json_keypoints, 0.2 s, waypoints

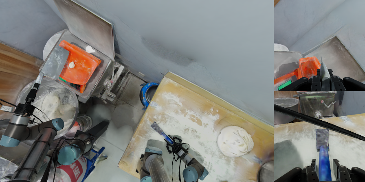R 263 -354 18, 31 70 -64, 91 -41 0, 41. L 351 551 316, 97 13 -21, 25 -58 78, 18. Camera 460 -9 1023, 8 1 -100, 34 -94 1
{"right": {"points": [225.4, -438.2, 95.3, 235.1, -341.7, 18.3, 291.2, -366.6, 18.6]}, "left": {"points": [234.6, 535.6, 341.4, 355.6, 540.0, 330.9, 346.2, 562.1, 301.3]}}

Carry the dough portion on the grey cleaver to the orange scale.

{"right": {"points": [222.8, -444.7, 115.2, 226.5, -345.5, 38.4, 294.1, -375.2, 38.7]}, "left": {"points": [248.0, 524.2, 375.0, 367.2, 520.9, 358.3, 363.5, 532.6, 342.0]}}
